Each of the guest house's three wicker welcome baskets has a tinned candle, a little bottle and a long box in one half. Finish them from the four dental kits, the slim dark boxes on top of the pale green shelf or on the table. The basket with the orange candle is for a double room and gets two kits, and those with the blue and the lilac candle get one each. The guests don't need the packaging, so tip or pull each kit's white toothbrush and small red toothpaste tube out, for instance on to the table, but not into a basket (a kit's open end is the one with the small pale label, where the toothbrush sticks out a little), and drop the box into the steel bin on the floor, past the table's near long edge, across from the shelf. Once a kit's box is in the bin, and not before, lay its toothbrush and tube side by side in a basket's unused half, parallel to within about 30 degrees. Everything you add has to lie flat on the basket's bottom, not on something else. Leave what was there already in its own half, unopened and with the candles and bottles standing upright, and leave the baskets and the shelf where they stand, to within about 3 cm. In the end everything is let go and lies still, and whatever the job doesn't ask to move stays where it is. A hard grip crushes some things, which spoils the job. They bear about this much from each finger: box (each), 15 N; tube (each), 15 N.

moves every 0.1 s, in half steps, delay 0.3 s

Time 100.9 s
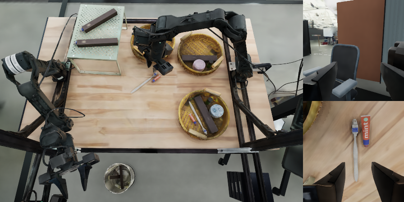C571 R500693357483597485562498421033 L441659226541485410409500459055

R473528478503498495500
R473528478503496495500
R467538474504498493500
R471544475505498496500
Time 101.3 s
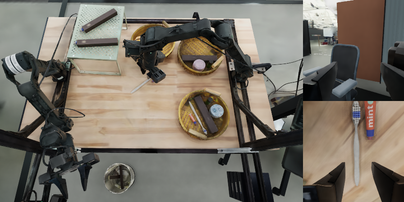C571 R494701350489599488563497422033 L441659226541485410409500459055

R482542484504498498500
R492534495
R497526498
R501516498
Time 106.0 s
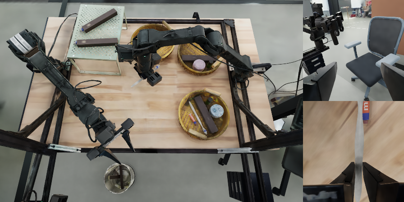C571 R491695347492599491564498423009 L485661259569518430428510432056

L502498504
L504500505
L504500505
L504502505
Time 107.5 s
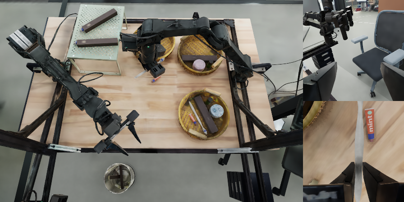C571 R499691361495600493555497416009 L486661261569520431428511431056

R629478603506532490492
R642484590505532489492
R648492573502532489492
R645498555504530490492
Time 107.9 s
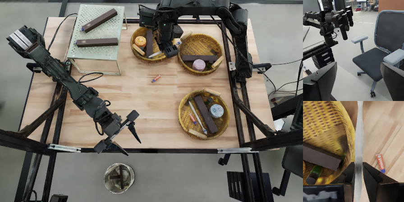C571 R524684386500600498534498406009 L486661261569520431428511431056

R639502539504530490492
R626508521502526489492
R611510509501522491492
R592510501500518493492
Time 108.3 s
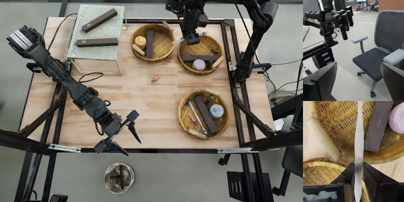C571 R550683396506600499515499401009 L486661261569520431428511431056

R567508500500514496492
R539506499499510497492
R515502498
R504500500
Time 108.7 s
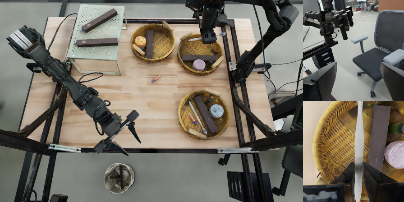C571 R569685397511599498501498400009 L486661261569520431428511431056

hold
hold
hold
R489516495501500510492
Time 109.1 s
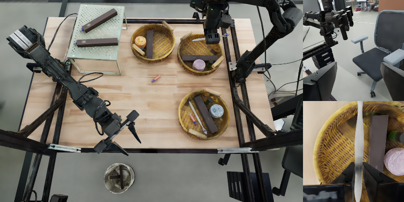C571 R570685396511599498500498400009 L486661261569520431428511431056

R477532492500500522492
R468548491499500528492
R460554491498502532492
R467560493499502523492
R473562494500502514492
R486558496
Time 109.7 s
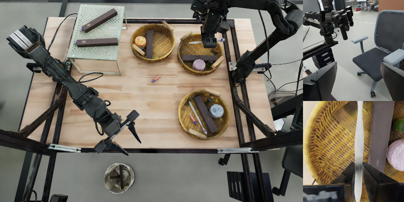C571 R565693395494600498500498400009 L486661261569520431428511431056

R494554498
R497542501
R498534499
R498526499
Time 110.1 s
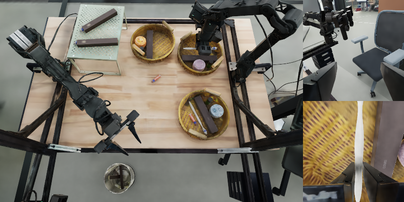C571 R562705394488599499499499400009 L486661261569520431428511431056

R500520500
R500510500500500500514
R500504500500500500508
R500500500500500500505
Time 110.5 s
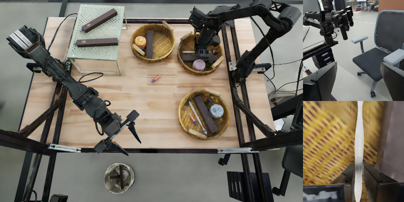C571 R562710394487599499499499400009 L486661261569520431428511431056

hold
hold
hold
hold
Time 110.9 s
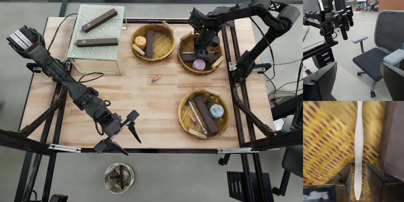C571 R562711394487599499499499400017 L486661261569520431428511431056

R500490500
R500482500
R500464500
R499450502
R499440502500500500526
R499438502500500500526
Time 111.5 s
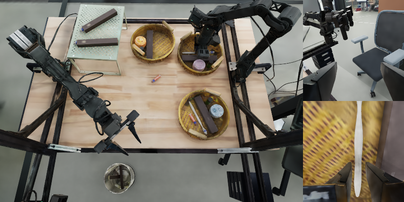C571 R562707394487599499499499400017 L486661261569520431428511431056

R500438500500500500516
R497438501
R498464499
R500488500
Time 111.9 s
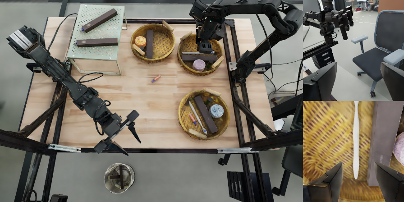C571 R561694394488599498499498400042 L486661261569520431428511431056

R500500500
hold
hold
hold
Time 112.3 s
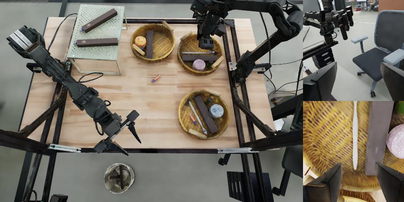C571 R561691394488599498499498400042 L486661261569520431428511431056

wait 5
R491498499502496501500
R463494495499486502500
R426490486500474500500
R392488472500462500500
R370494450500452500500
R357502430500448500500
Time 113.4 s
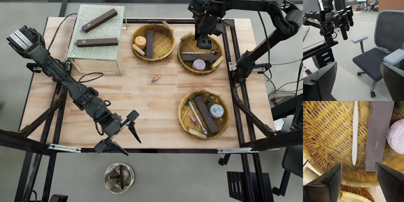C571 R554690393487599497508498400042 L486661261569520431428511431056

R354510405500446500500
R363520387500446500500
R383526378500450500500
R407528381500456500500
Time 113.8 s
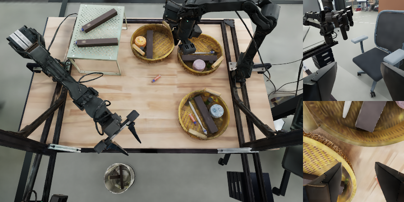C571 R526691380489599493541498409042 L486661261569520431428511431056

R435526401500466500500
R463518439500480500500
R486508477500492500500
R498502496
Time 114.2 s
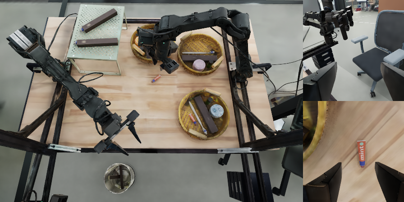C571 R507696357492599490567498426042 L486661261569520431428511431056

hold
hold
hold
R502518501500500500495
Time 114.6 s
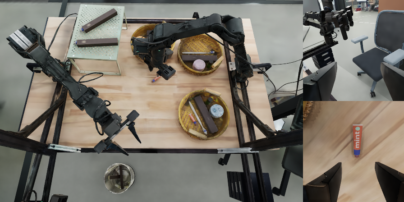C571 R505697354492599490570498428042 L486661261569520431428511431056

R501536498500500500495
R501550498500500500492
R501554498500500500495
R503550499
R500540500
R500530500
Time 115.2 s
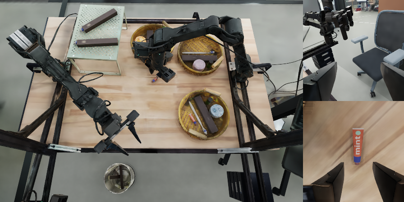C571 R506706354492599490570498428033 L486661261569520431428511431056

R500524500
R500514500
R500508500
R500502500500500500495
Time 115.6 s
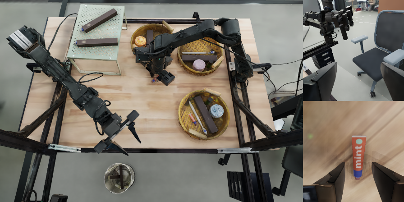C571 R506712354492599490570498428033 L486661261569520431428511431056

R500502500500500500495
R500500500500500500491
R500502500500500500491
R500500500500500500491
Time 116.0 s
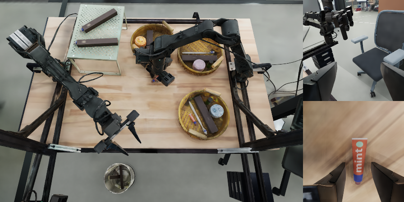C571 R506713354492599490570498428029 L486661261569520431428511431056

R500500500500500500491
R498500499500500500491
R500500500500500500493
hold
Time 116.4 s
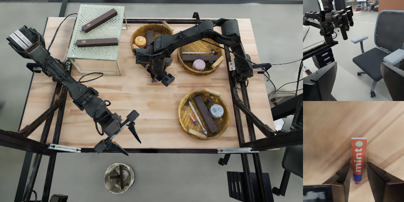C571 R506713354492599490570498428017 L486661261569520431428511431056

hold
hold
R500484500498500499507
R500466500
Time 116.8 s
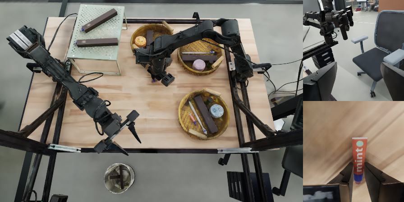C571 R506713354492599490570498428013 L486661261569520431428511431056

R498434499
R500414500
R500440500
R501478498
hold
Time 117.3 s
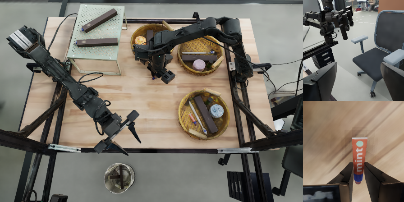C571 R505702354492599489569498428013 L486661261569520431428511431056

hold
hold
R505496510500504500500
R519486548502514501500
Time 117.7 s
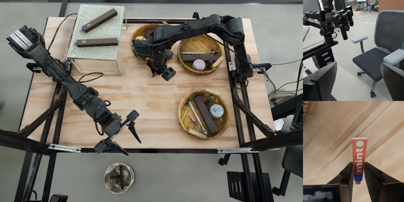C571 R506700354493599489569498428013 L486661261569520431428511431056

R546474591500526500500
R575466624500538500500
R603464639500548500500
R628466638500554500500
R646472621500556500500
